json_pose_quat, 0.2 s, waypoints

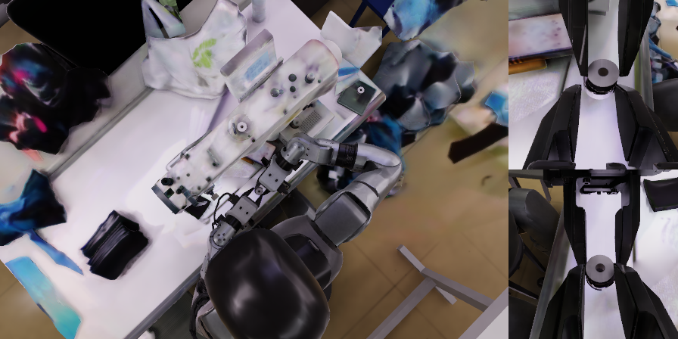R 128 -68 81, -12 81 -58, 99 15 -1, 19. L 126 -49 64, 13 -85 -52, -99 -15 0, 24. Camera 147 -59 792, 5 -4 -100, -66 -75 0
{"right": {"position": [0.128, -0.068, 0.081], "rotation": [0.350, -0.581, -0.671, -0.298], "gripper": 0.019}, "left": {"position": [0.126, -0.049, 0.064], "rotation": [0.321, 0.662, -0.566, 0.372], "gripper": 0.024}}

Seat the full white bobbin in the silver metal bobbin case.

{"right": {"position": [0.128, -0.068, 0.075], "rotation": [0.349, -0.584, -0.669, -0.301], "gripper": 0.013}, "left": {"rotation": [0.316, 0.666, -0.562, 0.376], "gripper": 0.018}}
